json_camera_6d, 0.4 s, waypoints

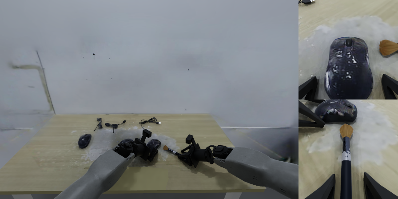R 171 291 780, -70 23 68, 58 -37 72, 39. L 4 270 821, 54 18 82, 76 30 -57, 89. Base. Camera 624, 1 -89 -45
{"right": {"position": [0.171, 0.291, 0.780], "rotation": [-0.420, -0.899, -0.125, 0.580, -0.371, 0.725], "gripper": 0.039}, "left": {"position": [0.004, 0.270, 0.821], "rotation": [0.347, -0.937, -0.025, 0.764, 0.298, -0.572], "gripper": 0.089}, "base": [0.000, 0.000, 0.000]}

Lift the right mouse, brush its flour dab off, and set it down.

{"right": {"position": [0.173, 0.298, 0.756], "rotation": [-0.420, -0.899, -0.124, 0.573, -0.369, 0.732], "gripper": 0.040}, "left": {"position": [0.003, 0.249, 0.798], "rotation": [0.356, -0.934, -0.026, 0.765, 0.308, -0.566], "gripper": 0.090}, "base": [0.000, 0.000, 0.000]}
